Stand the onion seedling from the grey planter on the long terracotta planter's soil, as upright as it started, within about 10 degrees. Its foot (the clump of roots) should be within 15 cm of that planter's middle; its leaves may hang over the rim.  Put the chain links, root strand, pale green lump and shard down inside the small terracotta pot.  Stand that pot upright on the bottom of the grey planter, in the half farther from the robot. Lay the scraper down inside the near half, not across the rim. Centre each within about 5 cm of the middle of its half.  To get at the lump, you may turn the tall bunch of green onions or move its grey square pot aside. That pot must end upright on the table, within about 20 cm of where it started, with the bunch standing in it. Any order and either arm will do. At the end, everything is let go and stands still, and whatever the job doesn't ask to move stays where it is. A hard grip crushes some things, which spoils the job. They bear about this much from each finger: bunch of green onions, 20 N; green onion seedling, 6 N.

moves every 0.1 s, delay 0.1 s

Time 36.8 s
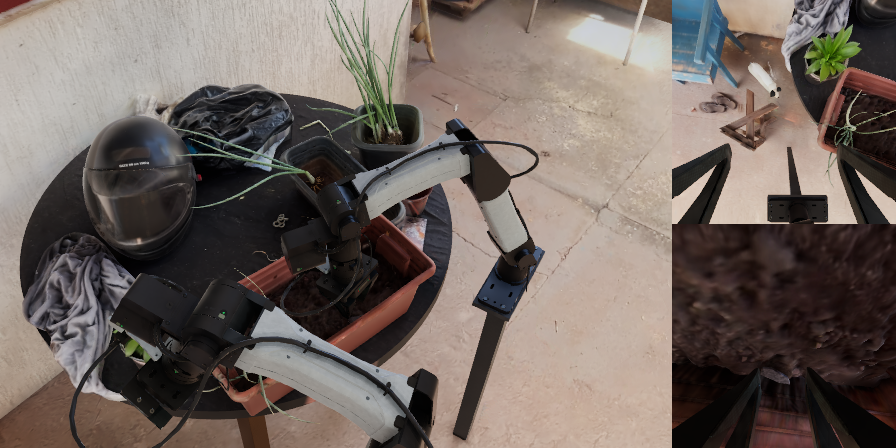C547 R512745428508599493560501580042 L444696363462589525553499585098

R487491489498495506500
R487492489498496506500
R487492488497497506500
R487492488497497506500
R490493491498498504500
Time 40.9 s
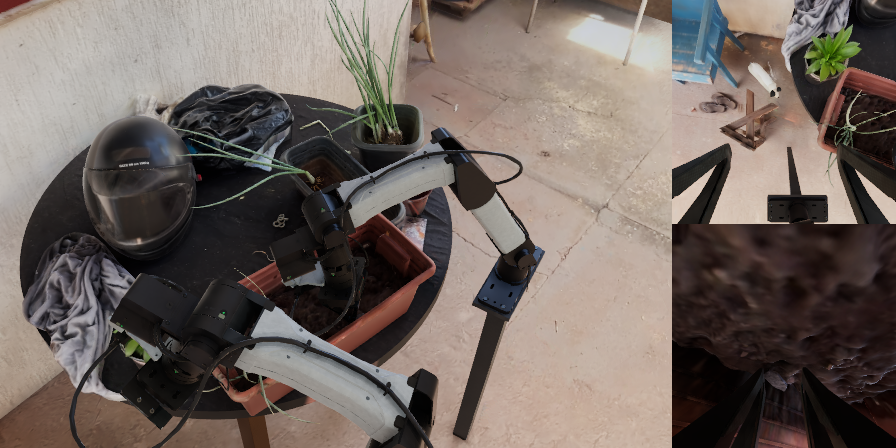C547 R512748428518598491525504597034 L444696363462589525553499585098

R505486506502508509500
R506485504501510510500
R508485502501510509500
R508488502501507506500
R508491504501505503500
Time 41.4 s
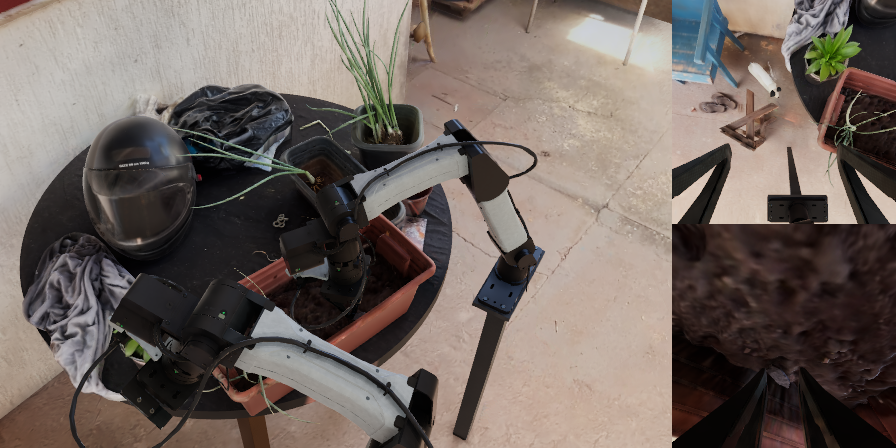C547 R511746428508599490531507595031 L444696363462589525553499585098

R507493506501504501500
R506493506501504501500
R506492506501503502500
R506492506501503502500
R504493504
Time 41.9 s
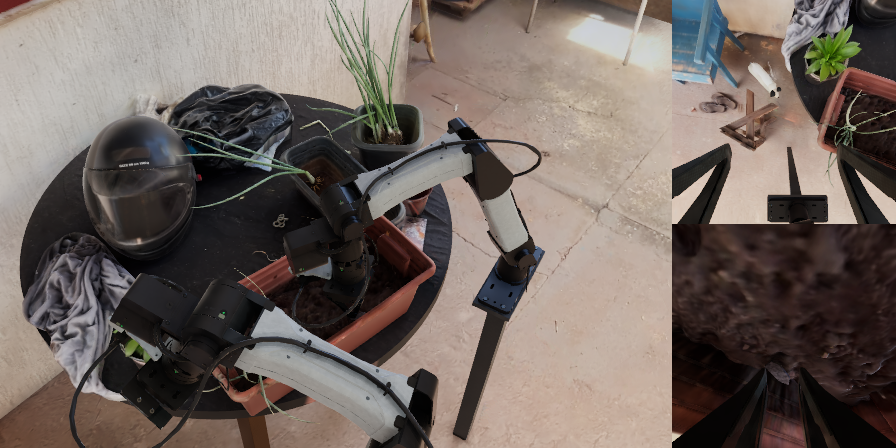C547 R513745428507599491533506594031 L444696363462589525553499585098

R502495503
R501499502
hold
hold
hold
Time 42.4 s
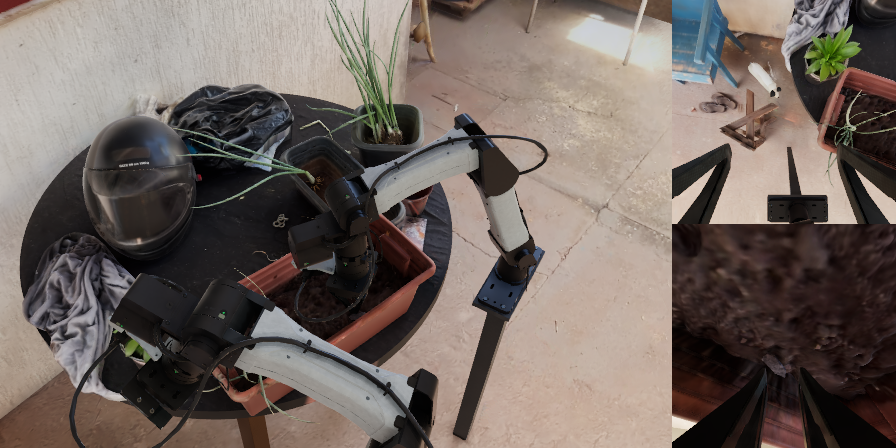C547 R513744429506599491535506594031 L444696363462589525553499585098

R500501500500498499504
R500501500500497499500
R499501499501493498500
R499502498501489497500
R496503497501484496500
R493505495501480495500
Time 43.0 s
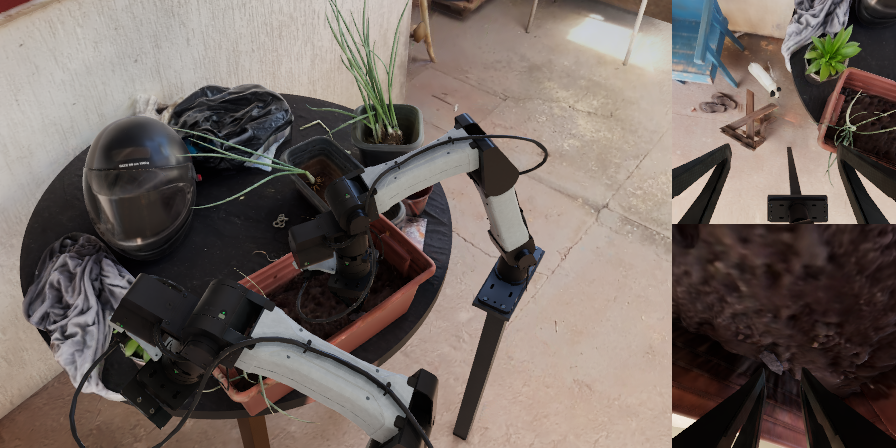C547 R514743429507599492529505596034 L444696363462589525553499585098

R493509494502477494500
R493511493502475493500
R494510492502476494500
R494509492501477495500
R495508494501481496500
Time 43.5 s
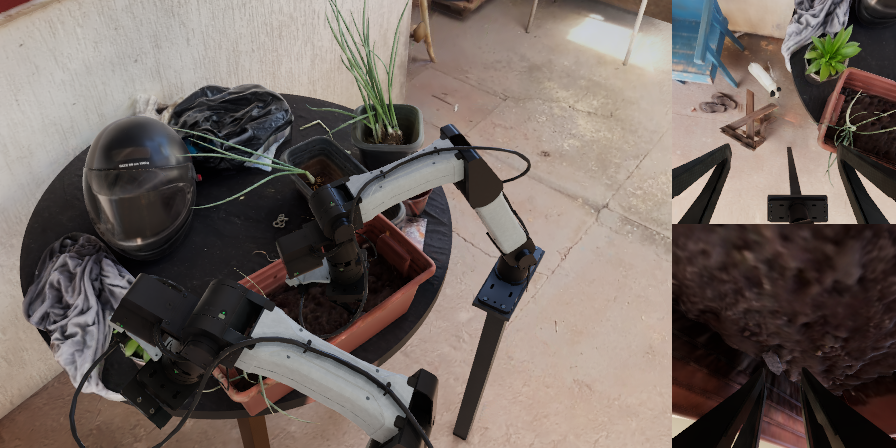C547 R512744429516599498505502600034 L444696363462589525553499585098

R495508495500484496500
R496511496500488496500
R497514495500492496500
R498516495501495496500
R498517495501496496500
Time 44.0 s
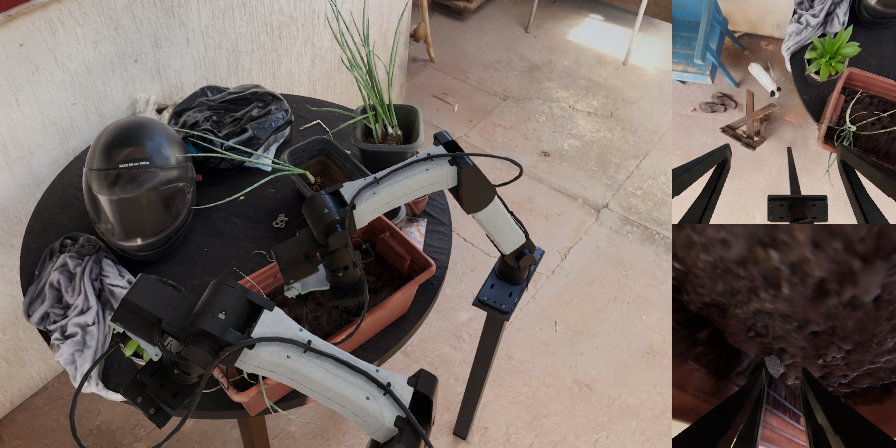C547 R512745429518598500494502600034 L444696363462589525553499585098

R498516495501496496500
R499514496500497496500
R499512496500497497500
R499511496500497497500
R499511496500497497500
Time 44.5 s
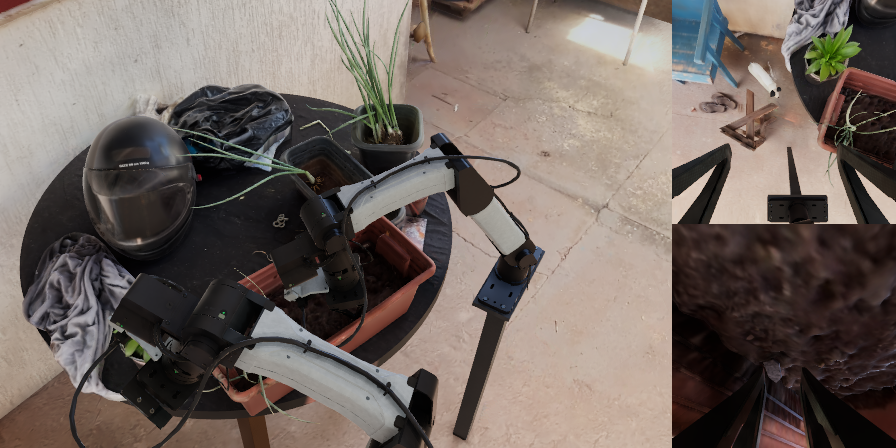C547 R512746429519598500493501600034 L444696363462589525553499585098

R499511496500497497500
R499509496500498498500
R499504497
R499502497
R499502497
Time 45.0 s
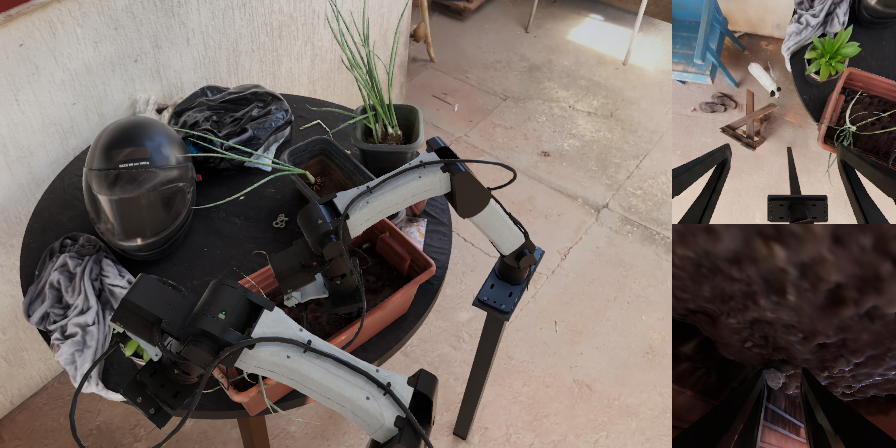C547 R512748428522598501491501600034 L444696363462589525553499585098

R499502498
R499502498
hold
hold
hold
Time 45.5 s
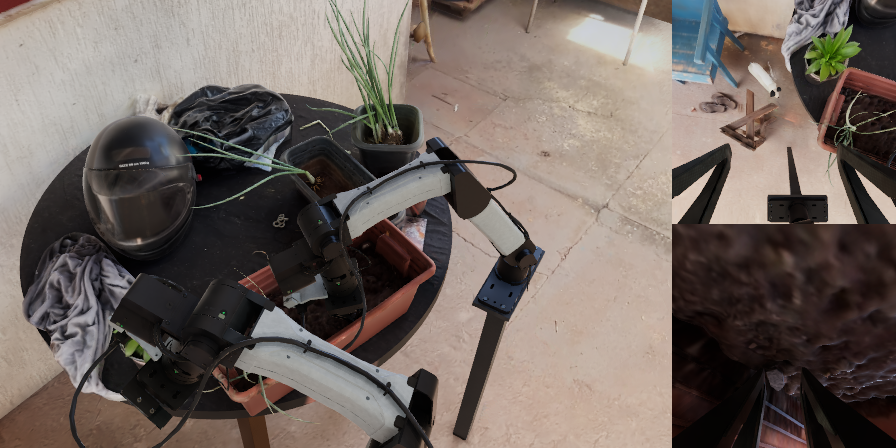C547 R511748428521598501490501600034 L444696363462589525553499585098

hold
R501501503
R501501505
R502501507500500501500
R502501509
R503501511500500502500
R504501513500500502500
R504501515500500503500
R504501517
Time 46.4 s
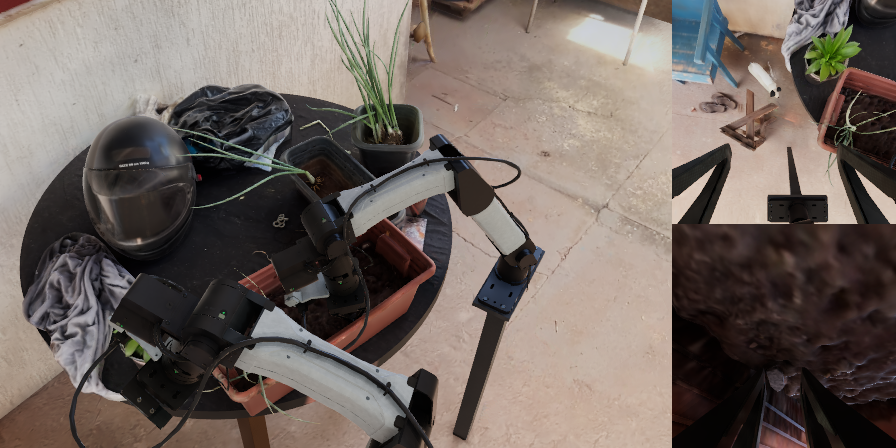C547 R511748428517599499489502599034 L444696363462589525553499585098

R505501519501500502500
R505502522502501502500
R505498521503501501500
R505494519504501500500
R506492517504503500500
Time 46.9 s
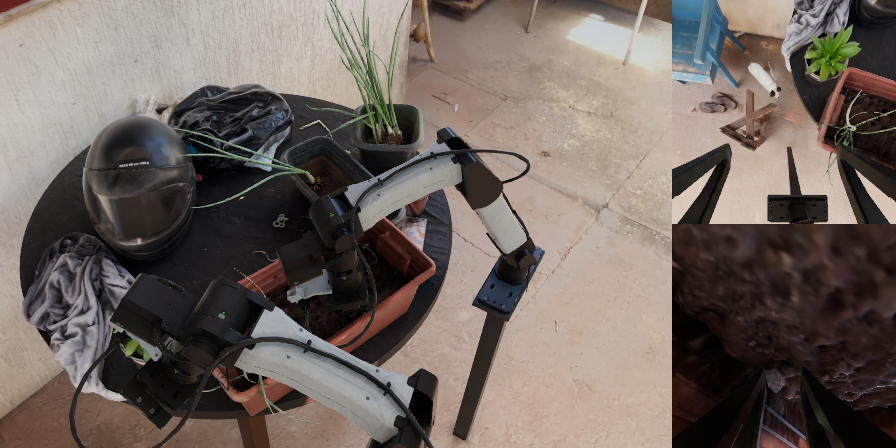C547 R511748428514599497488505599034 L444696363462589525553499585098

R505491515504505501500
R507490512503508503500
R510490508502510504500
R512489508502510504500
R512489506501511504500
